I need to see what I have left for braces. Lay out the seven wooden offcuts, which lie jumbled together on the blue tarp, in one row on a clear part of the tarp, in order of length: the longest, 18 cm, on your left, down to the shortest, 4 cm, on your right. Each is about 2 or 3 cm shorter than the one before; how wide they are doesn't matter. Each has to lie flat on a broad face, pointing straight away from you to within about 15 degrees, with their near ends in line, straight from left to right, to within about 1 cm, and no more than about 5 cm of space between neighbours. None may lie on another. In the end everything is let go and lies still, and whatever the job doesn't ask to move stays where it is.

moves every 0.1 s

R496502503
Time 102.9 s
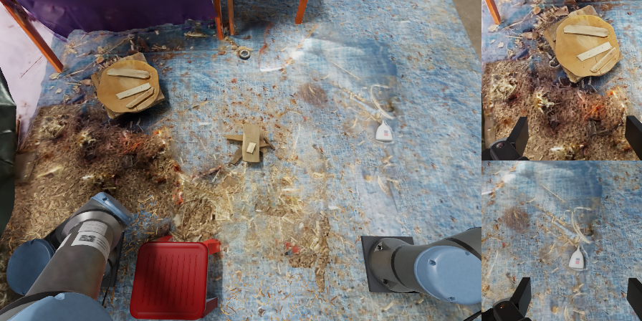C571 R638584326501586550600500498087 L370588326500589545600499503088

R485507513498501502500
R467516526496501504500
R448525538493502507500
R429534544491502508500
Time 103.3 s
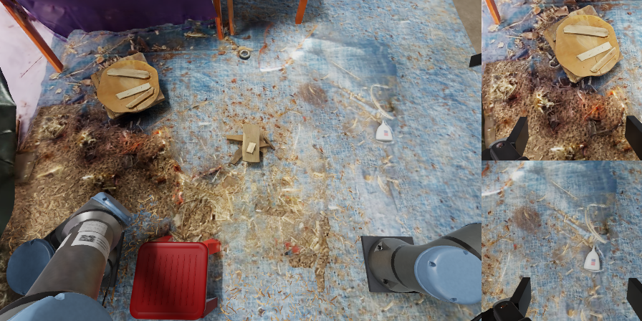C571 R625590335497589545600506496087 L370588326500589545600499503088

R413545546489504508500
R397556543487504507500
R386566535486505507500
R377575524485506505500
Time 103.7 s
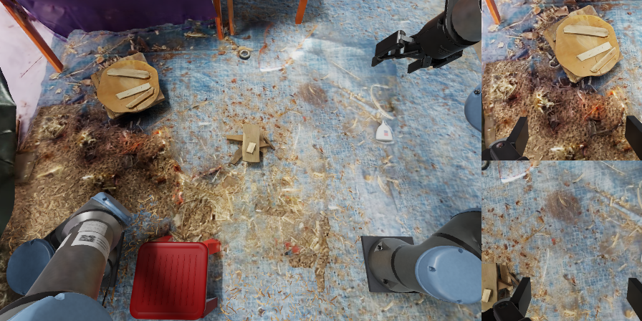C571 R588612349491595530598513489087 L370588326500589545600499503088

R375583509485507503500
R376588495485507501500
R383590481486507500500
R393590470487507498500
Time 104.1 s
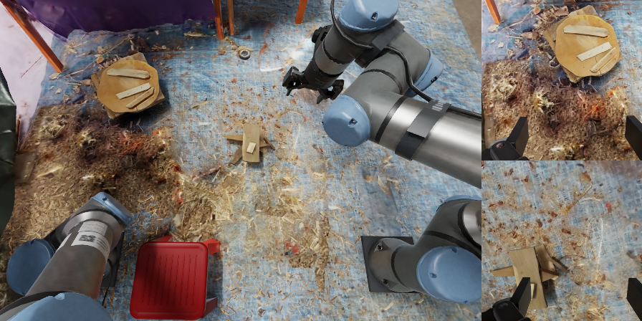C571 R544644347492599513597511477087 L370588326500589545600499503088

R407586462489507496500
R423578459491507496500
R440565461493506496500
R457549468495504497500
